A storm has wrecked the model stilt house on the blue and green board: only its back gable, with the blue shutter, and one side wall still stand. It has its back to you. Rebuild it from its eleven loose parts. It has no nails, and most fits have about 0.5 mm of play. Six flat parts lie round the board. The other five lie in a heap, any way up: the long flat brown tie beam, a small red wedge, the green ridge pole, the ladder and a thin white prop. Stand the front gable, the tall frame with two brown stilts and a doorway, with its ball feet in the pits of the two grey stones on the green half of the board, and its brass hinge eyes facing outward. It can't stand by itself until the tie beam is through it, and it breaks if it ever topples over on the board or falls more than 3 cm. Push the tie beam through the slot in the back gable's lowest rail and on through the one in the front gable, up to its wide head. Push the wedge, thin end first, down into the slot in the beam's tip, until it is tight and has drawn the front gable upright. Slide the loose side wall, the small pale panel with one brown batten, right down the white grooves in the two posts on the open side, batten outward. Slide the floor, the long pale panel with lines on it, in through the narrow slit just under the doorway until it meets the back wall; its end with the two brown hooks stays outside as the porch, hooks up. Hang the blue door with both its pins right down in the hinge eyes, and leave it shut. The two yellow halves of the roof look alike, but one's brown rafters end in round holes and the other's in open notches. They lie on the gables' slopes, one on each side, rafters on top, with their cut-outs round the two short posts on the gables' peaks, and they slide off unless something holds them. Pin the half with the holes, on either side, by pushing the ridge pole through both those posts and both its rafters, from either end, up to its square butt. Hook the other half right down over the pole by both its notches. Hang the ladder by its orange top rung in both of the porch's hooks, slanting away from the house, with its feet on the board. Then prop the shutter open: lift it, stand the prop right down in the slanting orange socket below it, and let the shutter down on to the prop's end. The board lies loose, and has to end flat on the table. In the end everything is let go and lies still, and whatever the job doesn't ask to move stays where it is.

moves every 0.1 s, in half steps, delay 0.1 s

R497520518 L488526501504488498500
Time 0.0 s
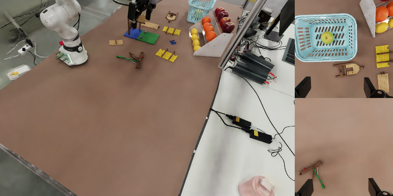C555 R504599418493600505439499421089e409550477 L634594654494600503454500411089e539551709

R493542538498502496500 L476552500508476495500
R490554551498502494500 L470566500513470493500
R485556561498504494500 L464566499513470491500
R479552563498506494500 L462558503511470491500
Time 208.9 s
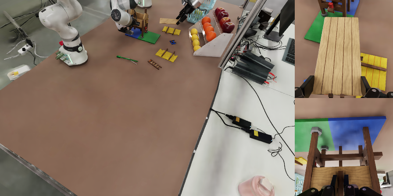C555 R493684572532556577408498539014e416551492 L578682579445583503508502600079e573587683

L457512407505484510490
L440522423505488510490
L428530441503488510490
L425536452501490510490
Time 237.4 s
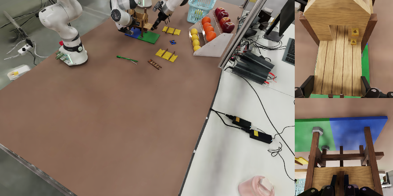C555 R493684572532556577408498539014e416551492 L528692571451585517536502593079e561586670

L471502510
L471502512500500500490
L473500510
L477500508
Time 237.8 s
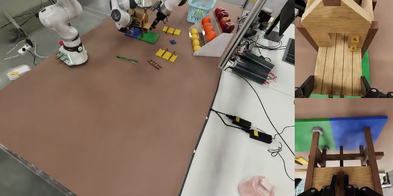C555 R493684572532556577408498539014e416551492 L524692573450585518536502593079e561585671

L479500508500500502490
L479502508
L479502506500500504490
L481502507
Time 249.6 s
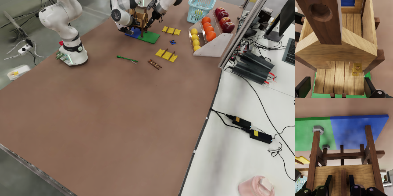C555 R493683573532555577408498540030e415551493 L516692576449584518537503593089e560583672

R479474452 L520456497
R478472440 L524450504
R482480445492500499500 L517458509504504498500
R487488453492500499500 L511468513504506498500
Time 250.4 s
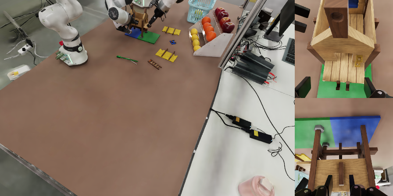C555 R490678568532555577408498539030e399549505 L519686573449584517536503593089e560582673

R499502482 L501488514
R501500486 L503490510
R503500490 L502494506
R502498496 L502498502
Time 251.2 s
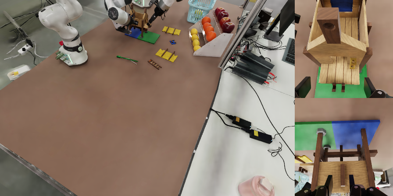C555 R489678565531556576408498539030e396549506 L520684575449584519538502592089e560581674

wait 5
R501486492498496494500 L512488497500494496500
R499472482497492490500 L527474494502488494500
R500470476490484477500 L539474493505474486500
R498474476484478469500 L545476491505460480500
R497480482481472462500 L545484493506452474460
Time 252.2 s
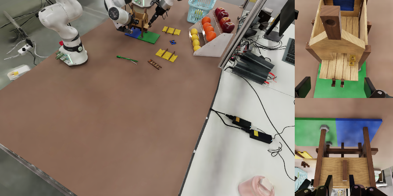C555 R490675563531555577406505534030e393549509 L524682574450585516531500595089e559579675

R497484486479466456500 L542494495506446472460
R499486486479464454500 L540504499506444472460
R503488484479464454500 L542508499504442472460
R505490482481466454500 L542510499504442474460
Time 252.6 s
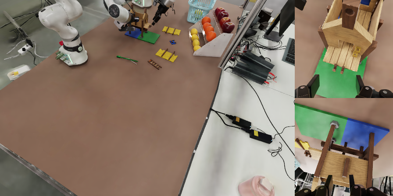C555 R490673562529557577405526517030e388550512 L529682573456589507507495600056e557574678

R507490481481466454500 L542510501502440474468
R511490481481464452500 L542508501502440476478
R511488481481464452500 L540508501500440478488
R513488481483464453500 L538508501497440480500
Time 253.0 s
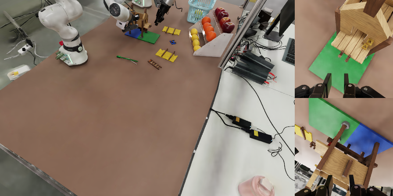C555 R491672560528558576410543500030e387550513 L535683572463593499482494598025e554569681

R515486483483464453500e504498494 L538508501497440480500
R517486485483464453500 L536508501497440482500
R519484487483464453500 L534508499495440484500
R521484490485462453500 L532508498495440486500
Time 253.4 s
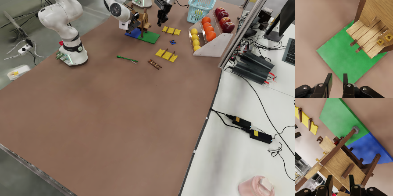C555 R492671557527559576424562479030e386550514 L542686572473595488452497588023e549565684

R523484490485462453500 L530508498493440485500
R525484488485462453500 L528508498491440487500
R525484488485464453500 L528506498491440489500
R525484490487464453500 L526506498489440491500
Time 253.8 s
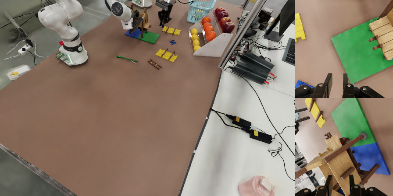C555 R493669555526560576443573462030e387550514 L548688571482596479429502571023e546563685

R525484490487462453500 L526506498488440493500
R525484490487462453500 L526506498486442495500
R527484490487462453500 L524508498486442495500
R527484490488462451500 L524508498484444497500
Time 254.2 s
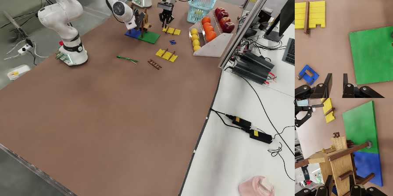C555 R494668554524560576464578449030e388550514 L554690571490595471414506550023e543561684

R527484490490462451500 L522508498484444497500
R527484490490460451500 L520508497482444499500
R527486490489460453500 L518510495482446501500
R529484490489460453500 L516510495480446503500
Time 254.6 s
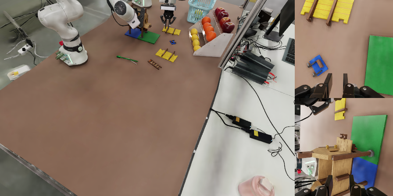C555 R496667551523561576494579438030e389550513 L561692571501592462402510520023e540561682

R529484492491460453500 L514510495478448502500
R529484492492460451500 L512512495478448504500
R529484492492460451500 L508516495475450506500
R531484492494460451500 L507520492473450510500
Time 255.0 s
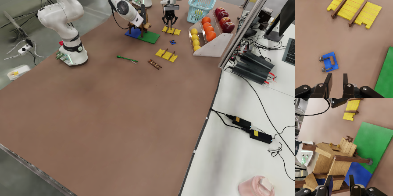C555 R498666550521561576521573435030e391550512 L567693571512588454401510492023e536562679

R531484490494460451500e533492460 L507528490473450512500
R531484490494460451500 L509546489477460510500
R531484492493462453500 L509558489481470507500
R526486496497470464500 L503552486488482505500
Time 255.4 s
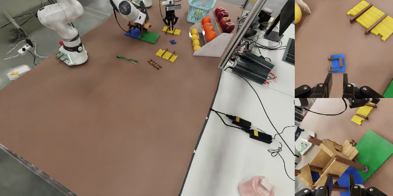C555 R500665548520562576547562438030e393549509 L571696571519584449405504470023e533564675

R526484496497470464500 L495538486492490503500
R527484494495468460500 L489522481494494504500
R529484492495464456500 L486510477494496504500
R531482490494460451500 L484506477494498504500
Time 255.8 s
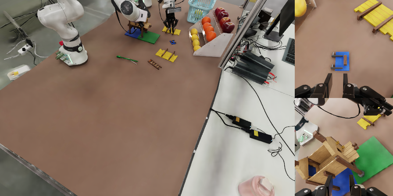C555 R501664547518562577562553442030e395549508 L572700572521583448406503467023e534567671

R531482490496460452500 L484508479494498504500
R533482490496458452500 L481508481
R533482490496458452500 L483510483
R533482492496458452500 L485510487
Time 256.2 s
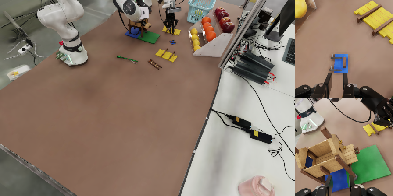C555 R502663545516562577581536453030e397549505 L571700571521582447406502466023e534567671

R533480492498460450500 L491506491
R531480492498460450500 L496502496
R531482490498458450500
R531482490498458452500 L502496502
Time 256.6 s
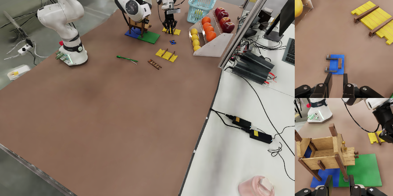C555 R505662543514562577595514471030e399548502 L570702569520582446406500466023e534569669

R529482494499468462500 L502496502
R524484500502480474500 L502498504
R520486501503488482500 L504498504
R518488503505492486500 L504498504
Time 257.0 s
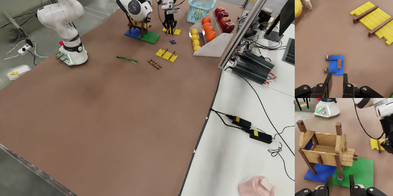C555 R506661542513562577598503481030e401548500 L570701569520582446406500466023e534569669

R518488503505494488500 L504498504
R518490501505494490500 L502498504
R516490501505496492500 L502498504
R512494501504498494500 L500498504
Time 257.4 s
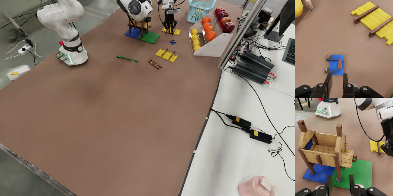C555 R507660542513561578599500483030e401548500 L570701569520582446406500466023e534569669

R506496500 L500498504
L498498502
L498498502
L498498502
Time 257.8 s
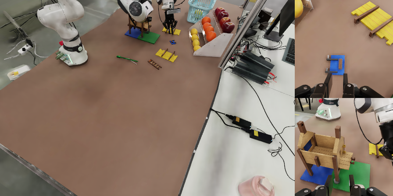C555 R508660542514560579599498484030e403548498 L570701569520582446406500466023e534569669

L498498502
L498498502
L503506486
L510514471
L516526453502502498500
L520538441
L520546441
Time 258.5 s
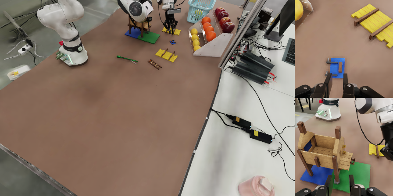C555 R508660542514559579599498484030e403548498 L571701566520581445406500466023e535570668

L518554449
L513556459
L511554467
R498504500 L508548473
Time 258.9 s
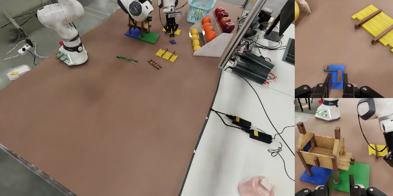C555 R508659542514560579599498484030e403548498 L573706561520581446406500466023e536575664

R498504502 L508542477
R496504502 L505538480
R498504502 L505532484
R498504502 L505530486
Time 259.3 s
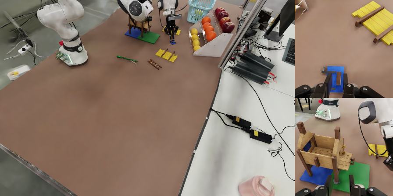C555 R508659542514560579599498484030e402548498 L573709560520582446406500466023e537578662

L505530488
L505528488
L505528488
L505524488
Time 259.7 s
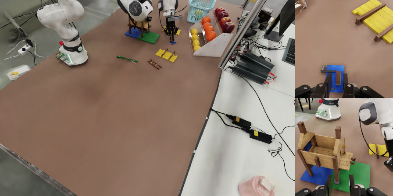C555 R508660543514560579599498484030e402548498 L573711560520582446406500466023e537579661

L505522488
L505518488
L505518488
L505516488
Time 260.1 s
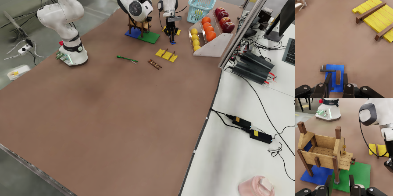C555 R508660543514560579599498484030e402548498 L573712560520582447406500466023e538580661

L505516488
L505516488
L503512490
L502506494
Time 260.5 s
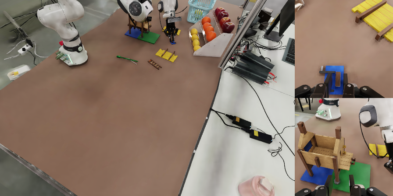C555 R508660543514560579599498484030e402548498 L574713559520582447406501467023e538581660

hold
hold
L502496502
L500496502
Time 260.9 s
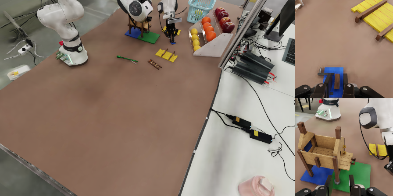C555 R508660543514560579599498484030e402548498 L574714558520582447406502467023e537582659

L500498504
L498498504
L498498504
L498498504
L498498504
L498498504
L498498504500500502476
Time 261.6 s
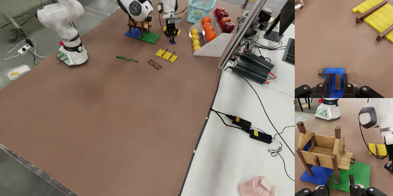C555 R508660543514560579599498484030e402548498 L574714558520582446406502467023e537582659

L498498504500500502476
L498498504500500502480
L498498504500500502490
L498498504500500502492
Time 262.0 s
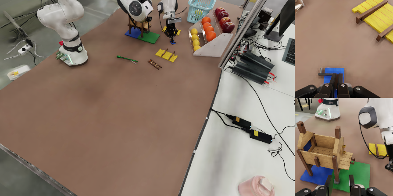C555 R508660543514560579599498484030e402548498 L574714558520582446406502467008e538582659

L498498504500500502492
L498498504500500500492
hold
hold
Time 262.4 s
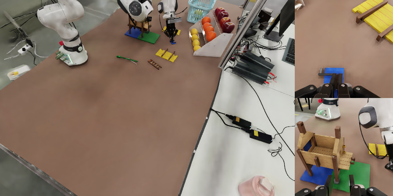C555 R508660543514560579599498484030e402548498 L574714558520582446406501466008e538582659

hold
hold
hold
hold
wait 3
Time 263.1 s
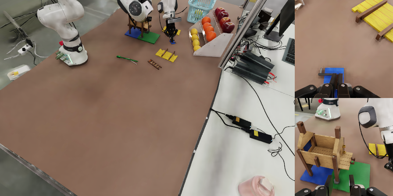C555 R508660543514560579599498484030e402548498 L574714559520582446406501467008e538581659

hold
hold
L504500500
L498476500502500502492
L492452501502498504492
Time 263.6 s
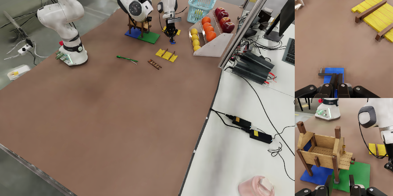C555 R508660543514560579599498484030e402548498 L574714558520582446406501467008e538581660

L482440505509496519492
L471440512518492533492
L463442517523486546492
L464444519524482550492
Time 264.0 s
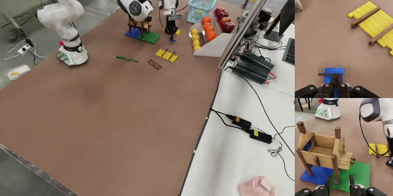C555 R508660543514560579599498484030e402548498 L570706558512586451406494465008e539575666

L463448517524482550492
L459452511524480550492
L455456507526480548492
L454458505528480548492
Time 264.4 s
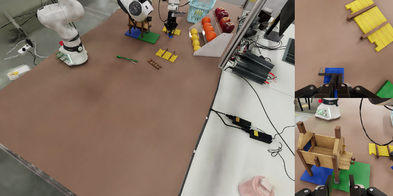C555 R508660543514560579599498484030e402548498 L566699561498592461412480458008e542569673

L452458502531480546492
L454456501531478546492
L454454501533478545492
L456454499533478543492
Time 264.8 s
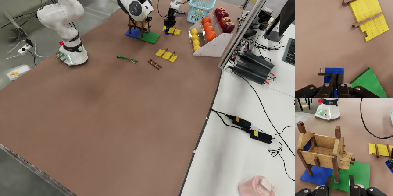C555 R508660543514560579599498484030e402548498 L558694564480595474421469447008e543567675

L458454499535478541492
L458456497535478541492
L458462495537478541492
L458466493539478539492
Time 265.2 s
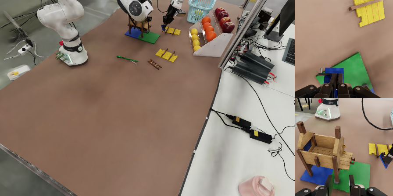C555 R508660543514560579599498484030e402548498 L550685567463592490433466434008e543568675

L461470491541478539492
L461472489541480537492
L459472487543480535492
L459472487544482533492
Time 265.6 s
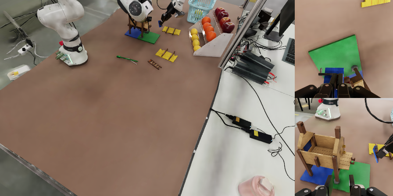C555 R508660543514560579599498484030e402548498 L542680570448585505444471422008e546573671

L459472487546482531492
L459472487548484532492
L461472487548484530492
L461474487548486528492
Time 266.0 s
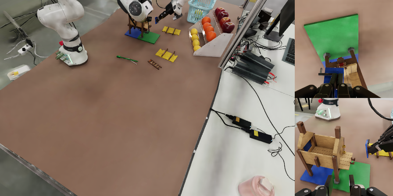C555 R508660543514560579599498484030e402548498 L535675571438576518452481415008e548579666

L459480491550486526492
L458484493550488526492
L456504495537490519492
L462520495521492512492
